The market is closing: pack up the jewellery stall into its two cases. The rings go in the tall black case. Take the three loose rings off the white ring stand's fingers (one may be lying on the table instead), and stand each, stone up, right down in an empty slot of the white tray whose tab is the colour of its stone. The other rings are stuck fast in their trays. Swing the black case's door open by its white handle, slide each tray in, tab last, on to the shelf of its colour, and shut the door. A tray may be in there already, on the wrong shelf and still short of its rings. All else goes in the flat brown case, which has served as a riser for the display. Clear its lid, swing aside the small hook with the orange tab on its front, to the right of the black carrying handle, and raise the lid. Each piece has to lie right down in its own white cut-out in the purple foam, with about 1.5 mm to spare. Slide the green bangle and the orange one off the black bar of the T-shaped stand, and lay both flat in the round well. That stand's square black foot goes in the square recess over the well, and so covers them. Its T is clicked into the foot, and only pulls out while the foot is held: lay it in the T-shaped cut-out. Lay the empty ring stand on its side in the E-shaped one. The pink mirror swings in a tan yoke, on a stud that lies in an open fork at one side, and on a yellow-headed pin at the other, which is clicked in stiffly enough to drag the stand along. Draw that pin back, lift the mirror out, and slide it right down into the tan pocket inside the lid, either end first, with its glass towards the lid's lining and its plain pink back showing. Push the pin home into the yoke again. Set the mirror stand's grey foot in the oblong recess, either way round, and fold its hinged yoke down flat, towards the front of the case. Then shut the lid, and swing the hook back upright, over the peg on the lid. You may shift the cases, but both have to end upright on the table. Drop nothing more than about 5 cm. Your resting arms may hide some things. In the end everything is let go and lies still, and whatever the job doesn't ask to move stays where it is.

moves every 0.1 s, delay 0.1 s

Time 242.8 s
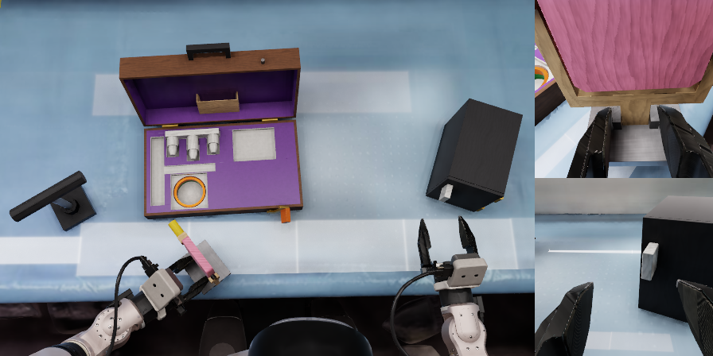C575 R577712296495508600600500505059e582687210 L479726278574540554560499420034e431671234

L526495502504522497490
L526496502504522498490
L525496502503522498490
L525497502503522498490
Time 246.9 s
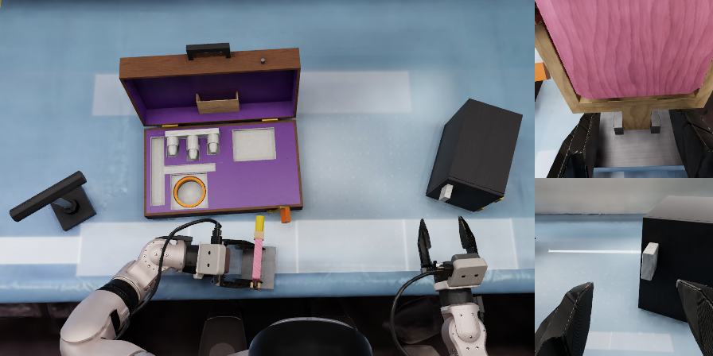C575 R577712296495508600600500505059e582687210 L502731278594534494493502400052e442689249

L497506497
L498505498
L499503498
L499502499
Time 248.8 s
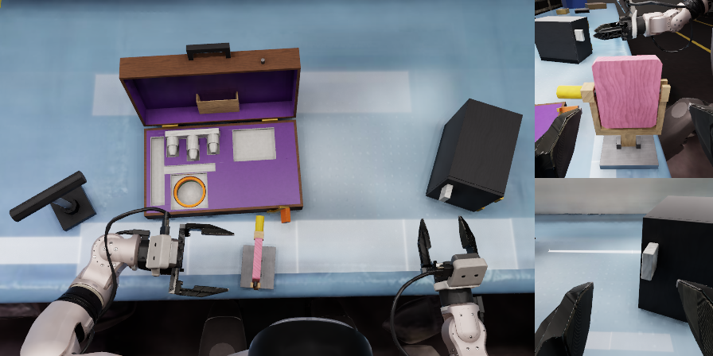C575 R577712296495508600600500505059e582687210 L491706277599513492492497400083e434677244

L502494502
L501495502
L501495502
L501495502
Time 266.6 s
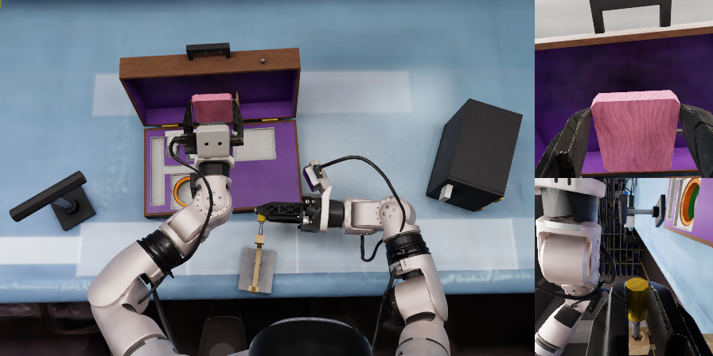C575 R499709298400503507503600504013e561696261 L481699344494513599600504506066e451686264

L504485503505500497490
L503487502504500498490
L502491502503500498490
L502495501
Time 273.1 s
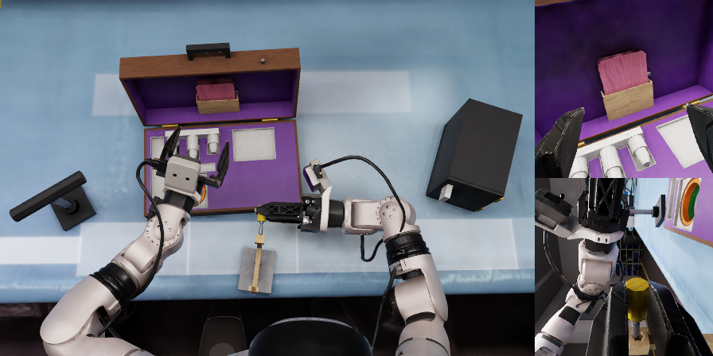C575 R499709298400503507503600504013e561696261 L478706329533520592594505465079e438680251

L498505477499517501500
L498507475499518502492
L497509472498519502492
L498511471498521503491
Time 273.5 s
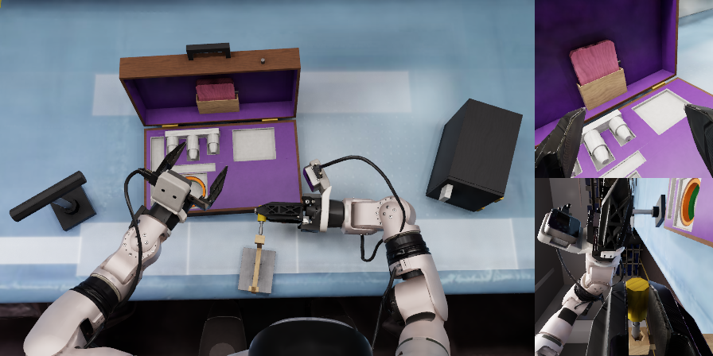C575 R499709298400503507503600504013e561696261 L478708321551521584585505447074e435677247

L499511470498521503495
L500512470498521503493
L500514469498521504495
L501515469497521504493
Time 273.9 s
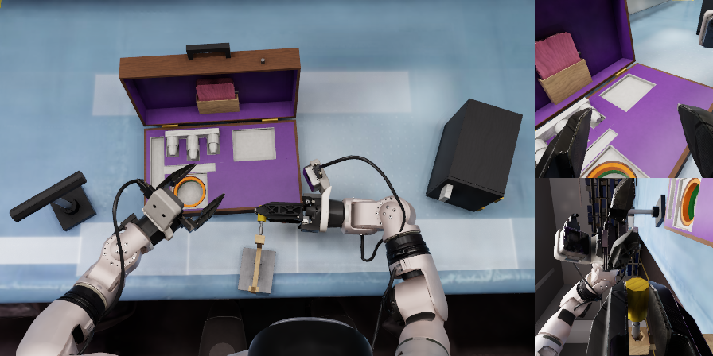C575 R499709298400503507503600504013e561696261 L480711311570524567568505427065e433675244

L501516469497521505495
L503517469497521504493
L504519468497521504495e502510497
L506520468497521504495
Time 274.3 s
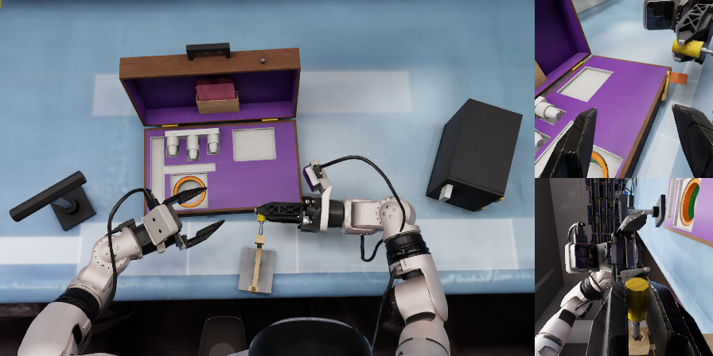C575 R499709298400503507503600504013e561696261 L483715301585528545546505411057e434676244

L506518470498521504500
L508518471498521504500
L509519470498521504500
L505515478497513503500
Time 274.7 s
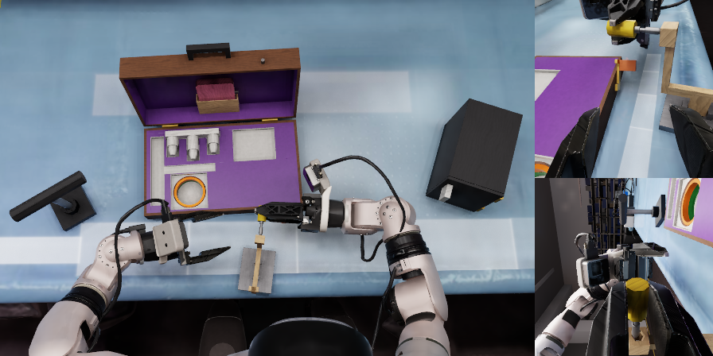C575 R499709298400503507503600504013e561696261 L487720290593531521520504402053e435680245

L504514480497511503500
L505513482498511503500
L506514481498512503500
L503512485498508502500
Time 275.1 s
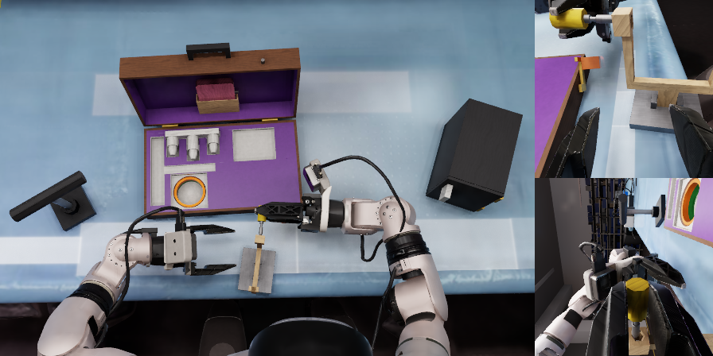C575 R499709298400503507503600504013e561696261 L490724284594533505504503400053e437683246

L502511487498506502500
L502509490498505502500
L502509491498505502500
L502508491498504502500
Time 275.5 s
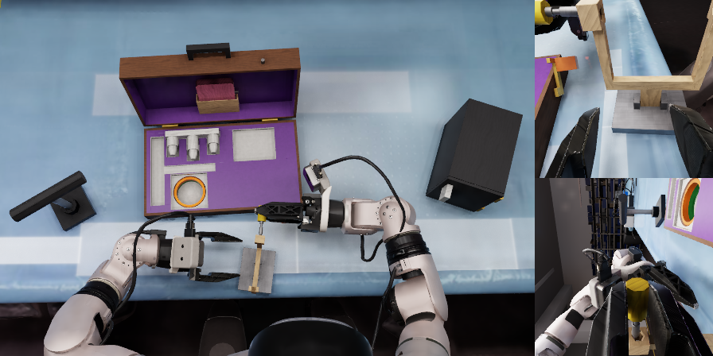C575 R499709298400503507503600504013e561696261 L493726281594535496495503400053e438684247

L501509491498504501500
L501508491498504501500
L501508492498503501500
L499506495
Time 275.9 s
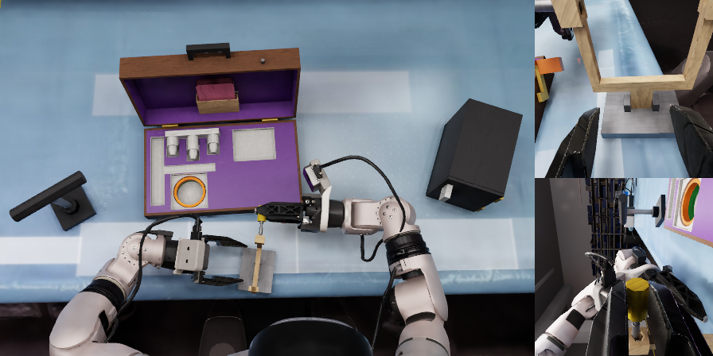C575 R499709298400503507503600504013e561696261 L494728278593535490489502401053e439686248

L498504496
L498503497
L497503497
L497503497
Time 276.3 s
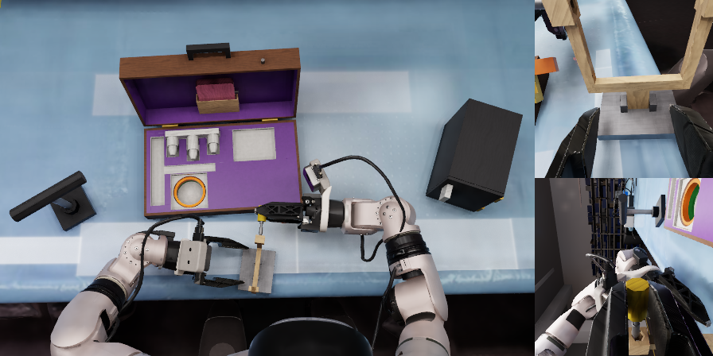C575 R499709298400503507503600504013e561696261 L495728278593535489488502401053e439686248

L497503497
L497503498
L498502499
L498502500
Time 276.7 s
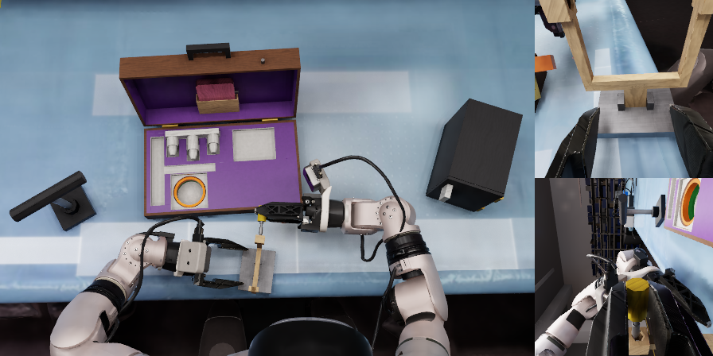C575 R499709298400503507503600504013e561696261 L494729277593536489488501401053e439686248

L499501500
hold
hold
hold
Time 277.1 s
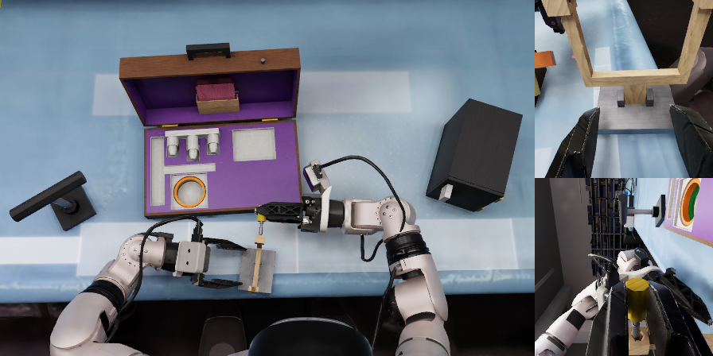C575 R499709298400503507503600504013e561696261 L494729277593536490489500401053e439686248

L507502499
L512504498
L514506497
L513506496500502500500
L510504497
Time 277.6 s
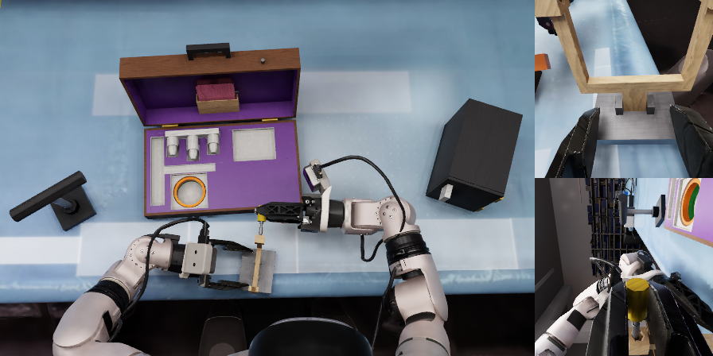C575 R499709298400503507503600504013e561696261 L497730277593536489489500401053e440687248

L509503498
L508503499
L510503499
L510503499
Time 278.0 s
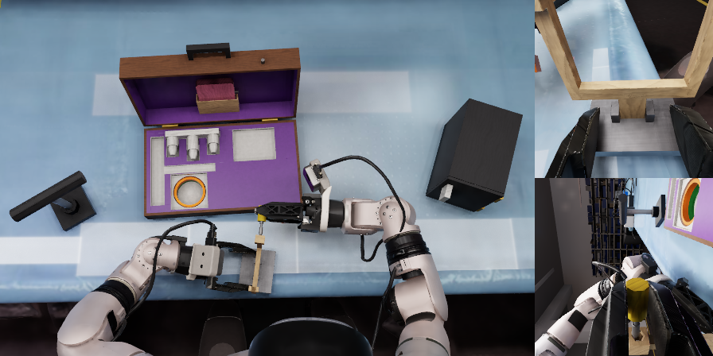C575 R499709298400503507503600504013e561696261 L499732276593536489488499401053e441688249

L508502500
L505500500501501500460
L503499500501501500460
L502499500501501500461
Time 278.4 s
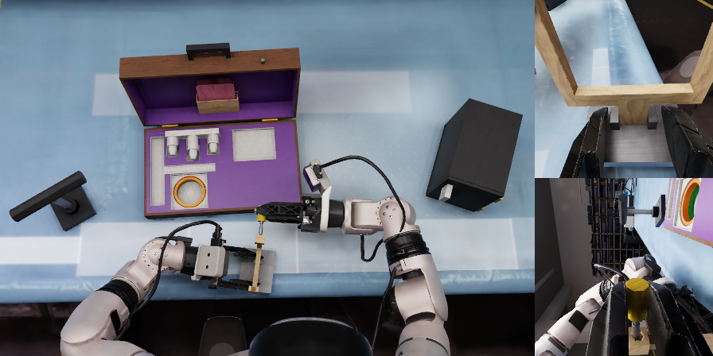C575 R499709298400503507503600504013e561696261 L501732276593536489488499401037e442689249

L502499500501501500467
L502499500501501500467
L501499500501501500467
hold
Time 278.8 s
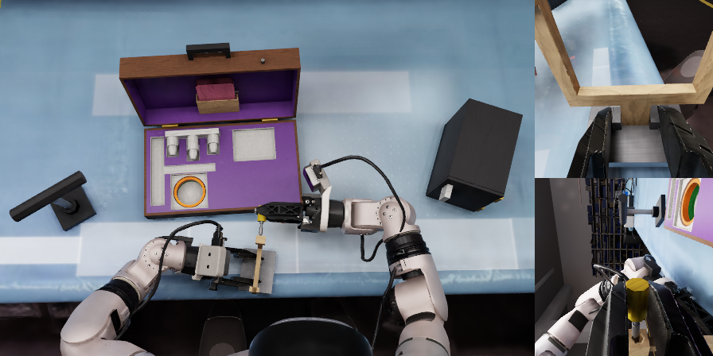C575 R499709298400503507503600504013e561696261 L502732276593536489488500401034e442689249

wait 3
R501501500
R502502500
R502502499
R502503498
R501502497
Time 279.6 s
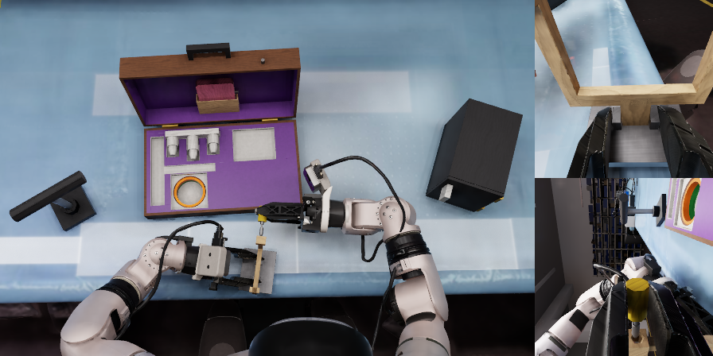C575 R499709298400502507503600504013e562696261 L502732276593536489488500401034e442689249

R500501496
R500500495
R499499495
R499500494
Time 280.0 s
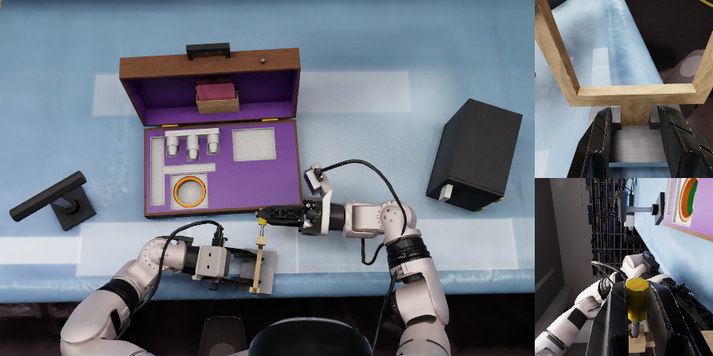C575 R499710297400503507503600504013e562697260 L502732276592536488487500401034e442689249

R499500493
R499500495
R499500497
R499500498
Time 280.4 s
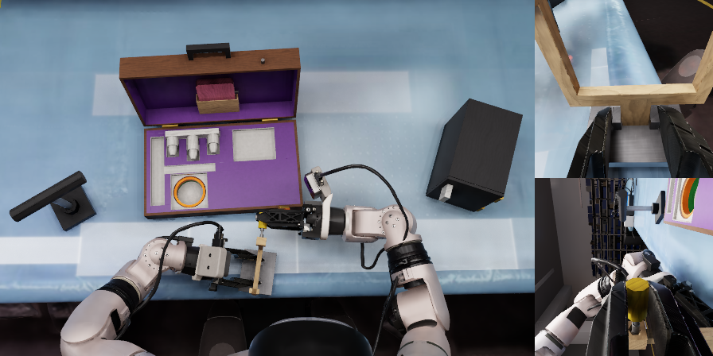C575 R499710296400503507503600505013e562698258 L502732275592536488487500401034e442689249

R499500498
R499500498
R499500498
hold
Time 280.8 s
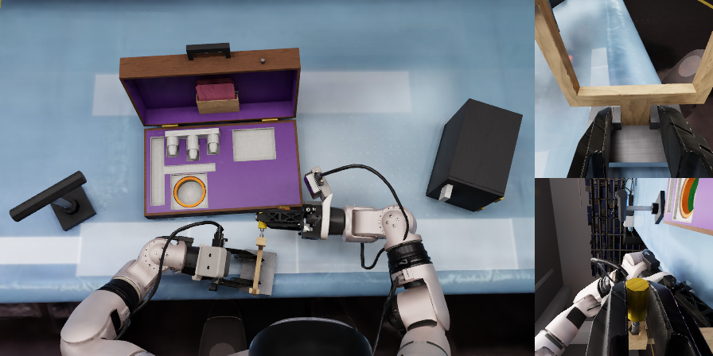C575 R499710296400503507503600505013e563698258 L502732275592536488487500401034e442689249

hold
hold
R500501497498501501490
R501502496496503501490
R500501494496503500490
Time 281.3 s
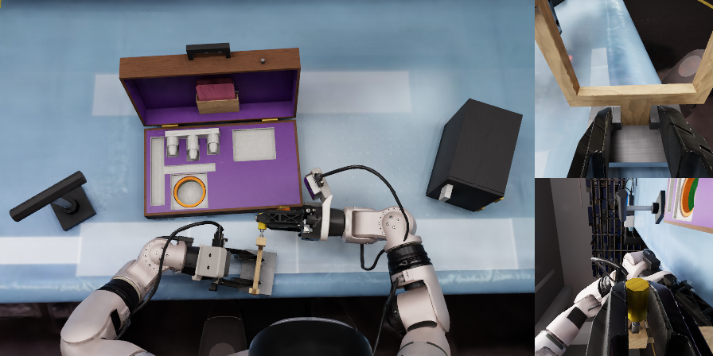C575 R499710294400502508502600502013e563699257 L502732275592536488487500401034e442689249

R500501495
R500500494
R500500493
R500500493e495508490
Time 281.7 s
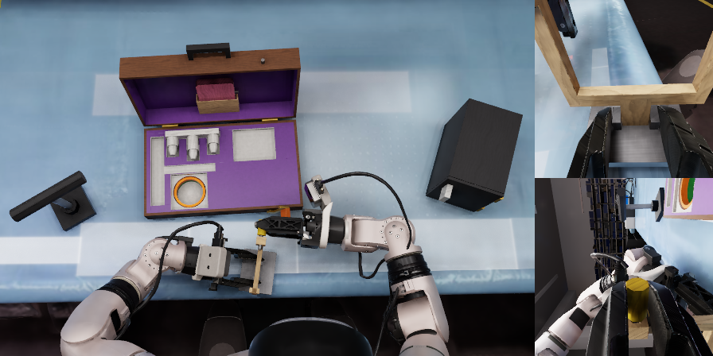C575 R499710292401503510503600500013e563701254 L502732276592536488487500401034e442689249

R499500492e494508490
R499501491
R499501489
R499501490
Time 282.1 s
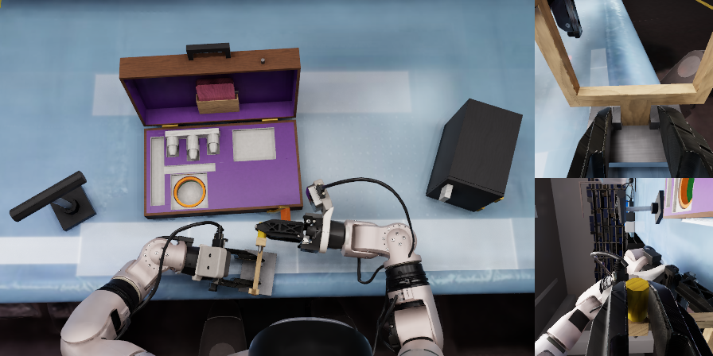C575 R499710291401503513503600501013e561703251 L502732275592536487486500401034e442689249

R498501492
R498500495500497500490 L500500502
R498500497499497501490 L500500502
R499501499499497501490
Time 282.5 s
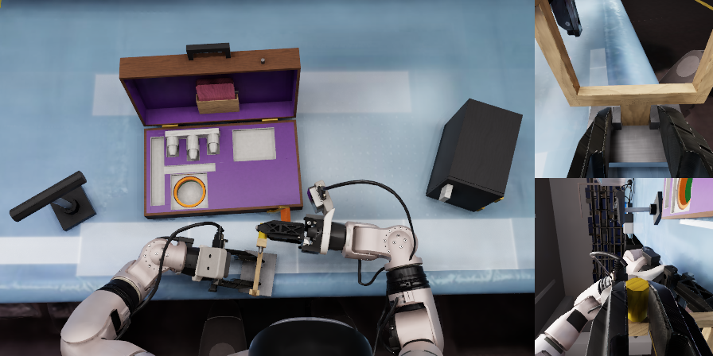C575 R499710291401503514504600501013e562703250 L502732275592536487486500401034e442689249

R499501500499497500490
hold
R499501498
R499501498
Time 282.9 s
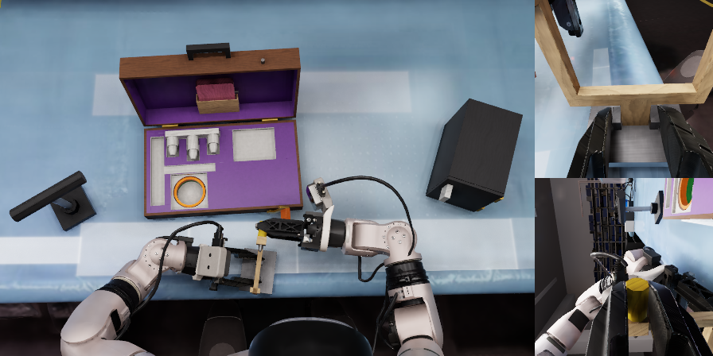C575 R499710292401503512503600501013e561703252 L502732276593536489488500401034e442689249

R499501498
R499501498
R499501498
R499501498
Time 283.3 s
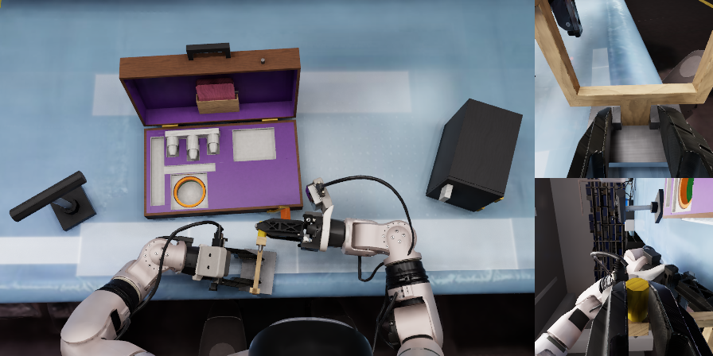C575 R499710292401503512503600501013e561703252 L502732276593536488487500401034e442689249

hold
hold
R500500499500500500521
R500500499500500500521
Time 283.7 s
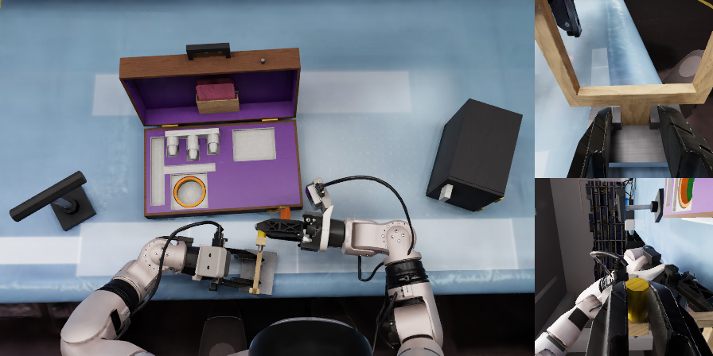C575 R499710292401503511503600501015e561703252 L502732275593536488487500401034e442689249

R500500500500500500516
R501499505
R501500505
R501500504
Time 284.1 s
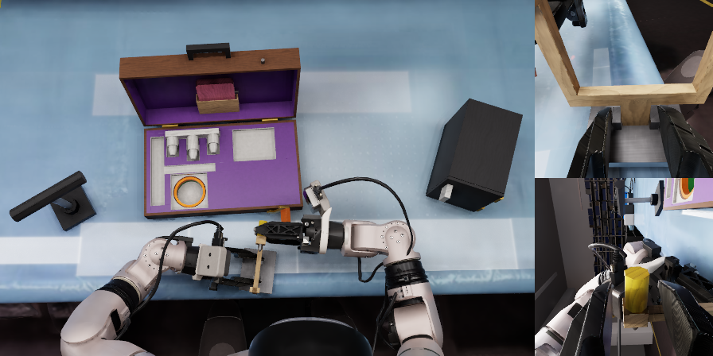C575 R499710290400503509503600500032e561703252 L502732276593536489488500401034e442689249

R501499503
hold
hold
hold
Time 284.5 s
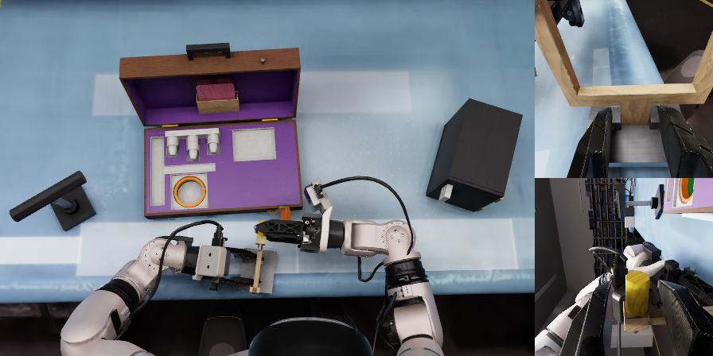C575 R499710291401503510503600500032e562702252 L502732276593536489488500401034e442689249

hold
R514500499
R527499498501500500500
R534496499504501497500
R531494500507502493500
R528491502509503491500
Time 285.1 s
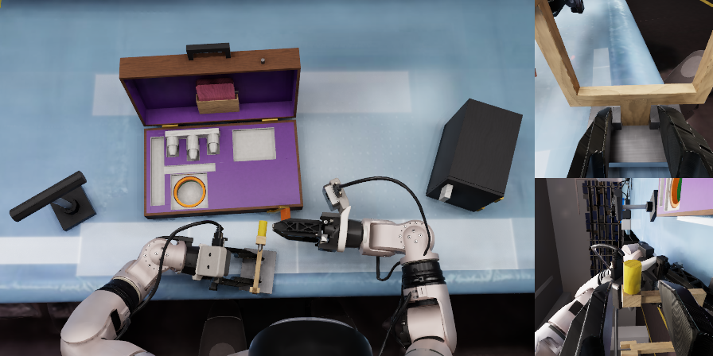C575 R508710292401506512507600503032e567701251 L502732276593536489488500401034e442689249

R527489503510503491500
R526489503510503491500
R526489504510503491500
R526489504510503491500
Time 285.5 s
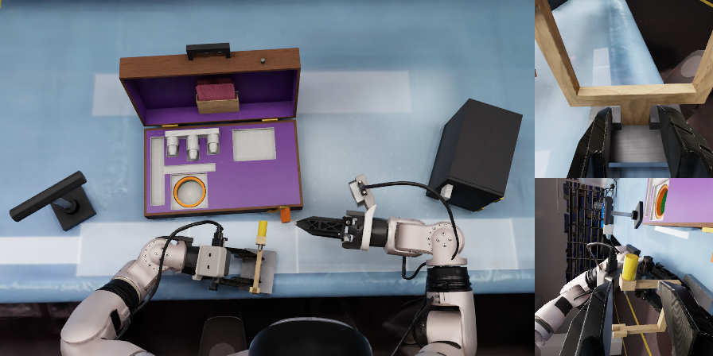C575 R518707293403518517521597515032e574697249 L502732276593536489488500401034e442689249

R527490505510503490500e521483495
R527491504509503490500e521482494
R526490505509504491500
R524490504509503492500
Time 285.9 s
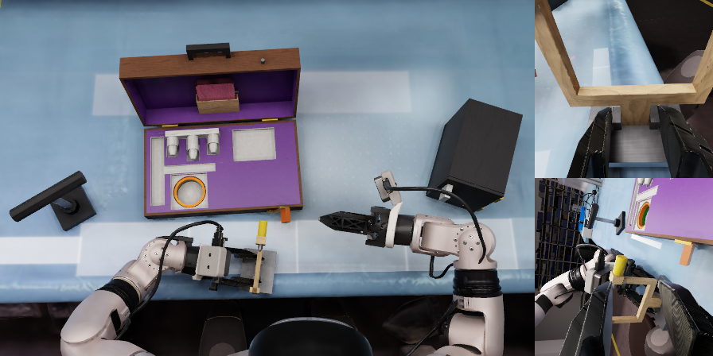C575 R527705294406528522533591524032e580692248 L502732276593536489488500401034e442689249

R527489506511504491500
R529491507511504489500
R529492506510504489500
R529492506510504489500e515480491
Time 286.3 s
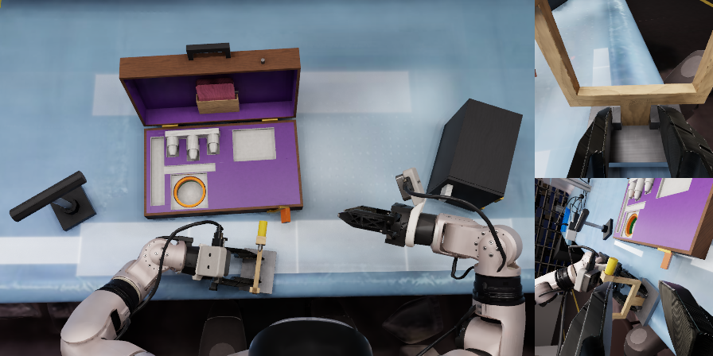C575 R535701296411534529543584533032e584688245 L502732276593536489488500401034e442689249

R529492506510505489500e515479489
R529492507510505489500
R527491507510504490500
R530490509511504489500
